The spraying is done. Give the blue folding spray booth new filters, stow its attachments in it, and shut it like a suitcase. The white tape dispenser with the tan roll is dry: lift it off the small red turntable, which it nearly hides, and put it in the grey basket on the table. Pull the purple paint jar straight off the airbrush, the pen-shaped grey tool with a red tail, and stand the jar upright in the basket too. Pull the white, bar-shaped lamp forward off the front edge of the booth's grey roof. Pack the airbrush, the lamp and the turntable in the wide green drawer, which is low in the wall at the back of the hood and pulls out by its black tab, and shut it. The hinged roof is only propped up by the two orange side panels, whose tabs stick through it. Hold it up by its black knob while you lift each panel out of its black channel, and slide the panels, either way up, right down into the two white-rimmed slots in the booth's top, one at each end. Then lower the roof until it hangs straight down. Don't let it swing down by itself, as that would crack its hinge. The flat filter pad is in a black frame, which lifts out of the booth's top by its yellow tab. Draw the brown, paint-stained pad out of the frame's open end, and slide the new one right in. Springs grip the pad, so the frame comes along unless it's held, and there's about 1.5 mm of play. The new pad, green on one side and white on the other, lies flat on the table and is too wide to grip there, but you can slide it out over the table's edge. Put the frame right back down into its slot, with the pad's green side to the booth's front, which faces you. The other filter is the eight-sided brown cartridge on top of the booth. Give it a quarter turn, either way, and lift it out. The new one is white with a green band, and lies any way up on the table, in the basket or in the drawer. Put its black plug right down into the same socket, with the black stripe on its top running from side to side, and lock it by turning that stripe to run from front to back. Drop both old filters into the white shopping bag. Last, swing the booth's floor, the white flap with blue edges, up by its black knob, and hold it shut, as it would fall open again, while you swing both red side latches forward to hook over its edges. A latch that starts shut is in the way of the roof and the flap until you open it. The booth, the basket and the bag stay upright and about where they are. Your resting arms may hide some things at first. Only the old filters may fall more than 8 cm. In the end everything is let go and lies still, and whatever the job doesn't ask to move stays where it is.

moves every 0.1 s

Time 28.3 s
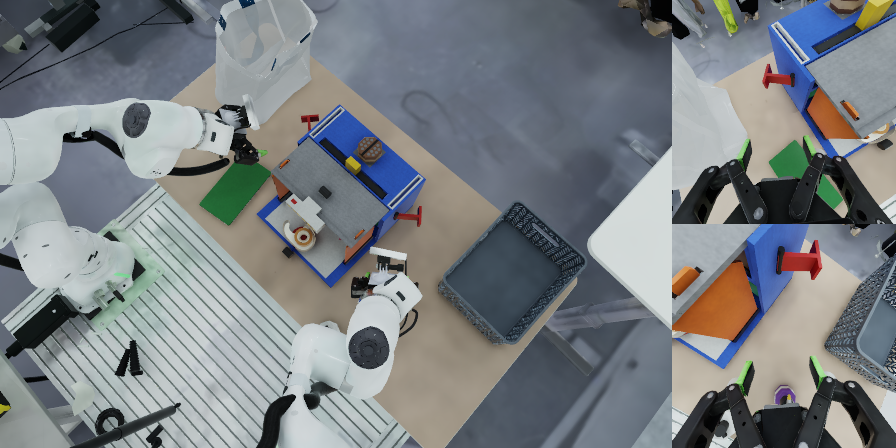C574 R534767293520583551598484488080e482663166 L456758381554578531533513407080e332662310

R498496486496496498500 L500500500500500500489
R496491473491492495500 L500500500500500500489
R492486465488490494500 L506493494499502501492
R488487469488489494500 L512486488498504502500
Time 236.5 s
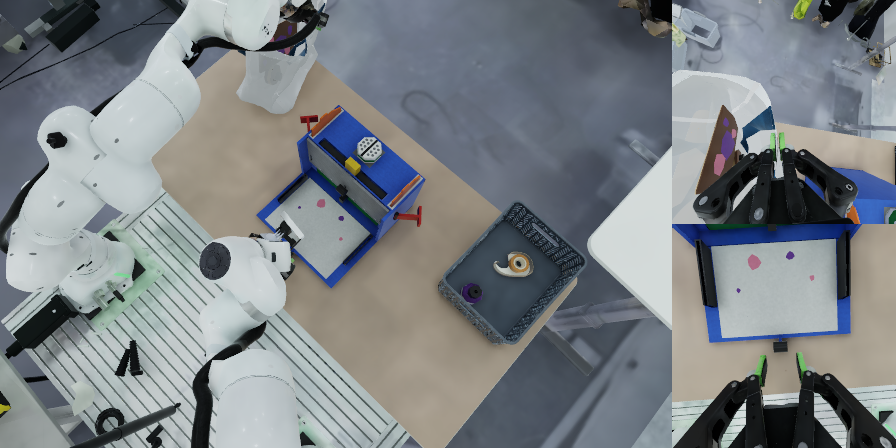C574 R469783310526593526572499431044e483665195 L492739450537586535585484449005e396691333

L499498500
hold
hold
hold
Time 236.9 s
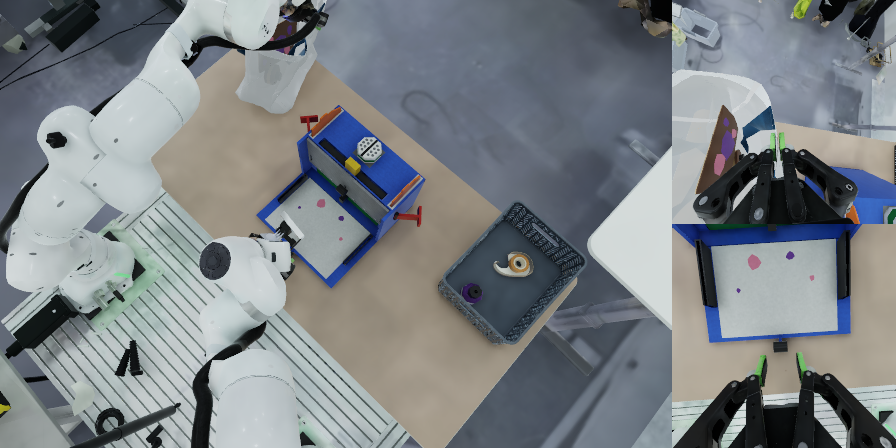C574 R469783310526593526572499431044e483665195 L491738450537586535585484449005e396691333

hold
L494499492500505500496
L488499484500510499496
L483500477499512498496
L483501477499512499496
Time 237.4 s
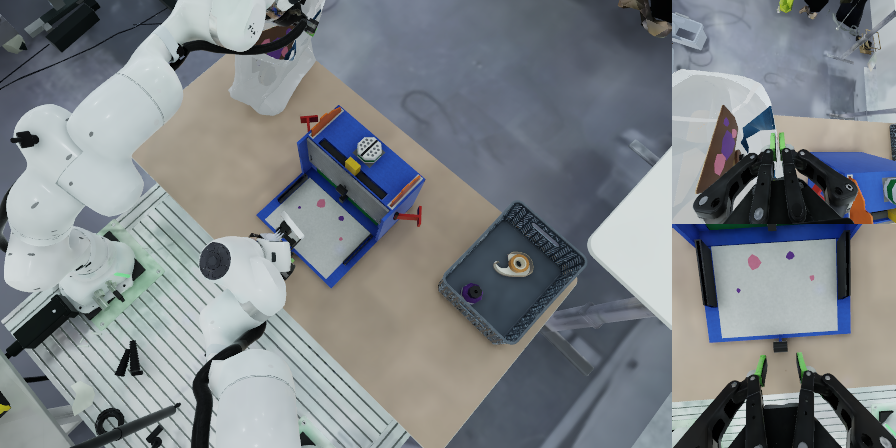C574 R469783310526593526572499431044e483665195 L487738445541586530578483440005e390684329

L485502478500512499496
L485501478500512499496
L484501478499511499496
L485501480499511499496
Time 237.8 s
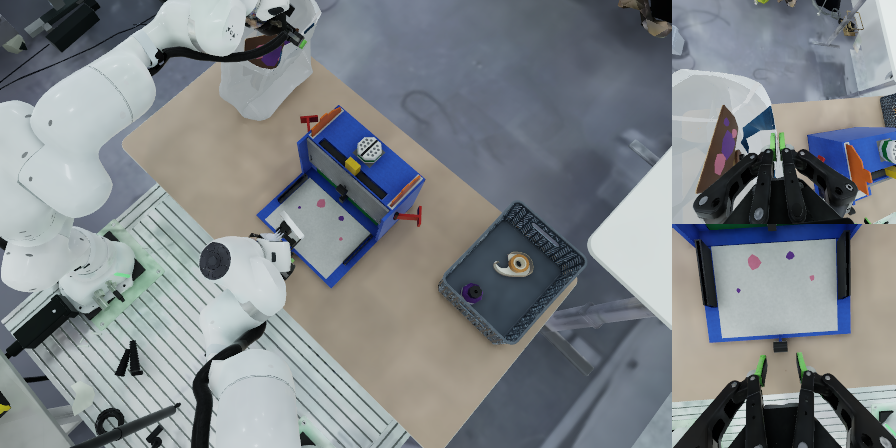C574 R469783310526593526572499431044e483665195 L481738435547586520565482426005e380676326

L490505488500507499496
L495510494
L500507498
L502502498
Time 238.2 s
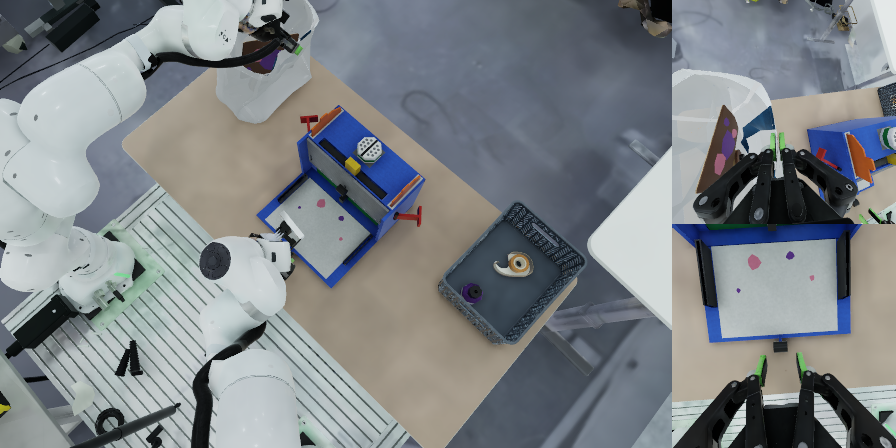C574 R469783310526593526572499431044e483665195 L479740433549585518562481423005e376673326

L500501499500501500525
L499501500500501500525
L499501500499500500522
L500501499499500500514
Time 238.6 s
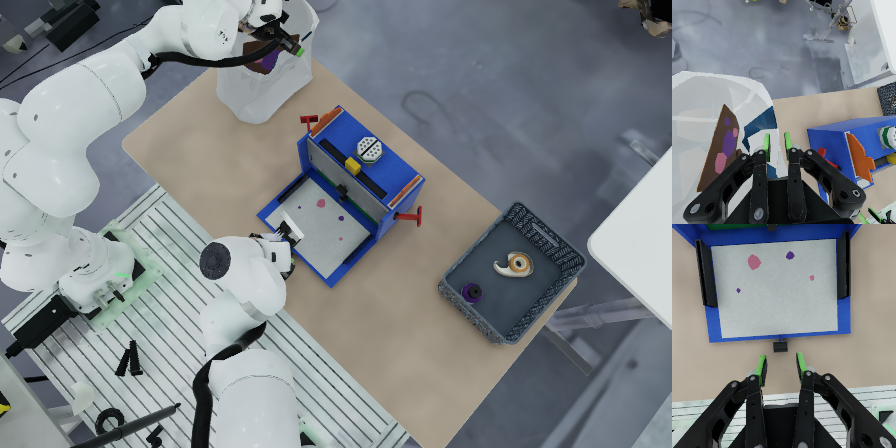C574 R469783310526593526572499431044e483665195 L479740433549586518561481423026e376673326

L500500499500500500506
hold
hold
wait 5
L492483497
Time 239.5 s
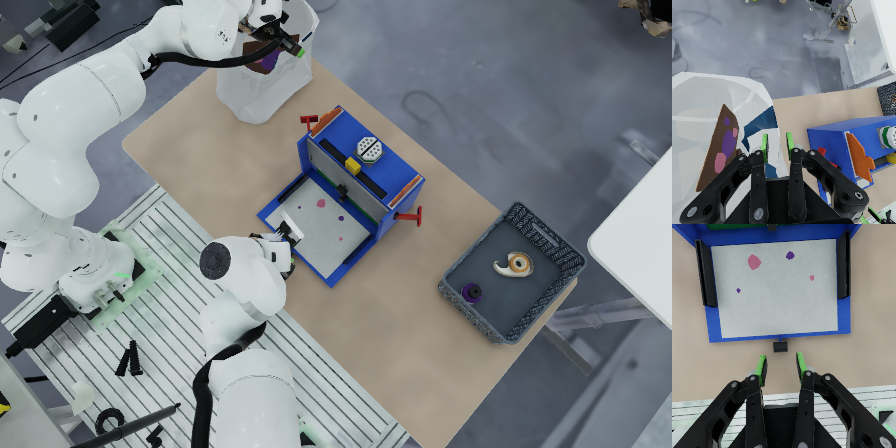C574 R469783310526593526572499431044e483665195 L478739432549585518561481423029e375673326

L484467494
L485467488500505501471
L491481485500509502471
L505495482502513503474e491497503
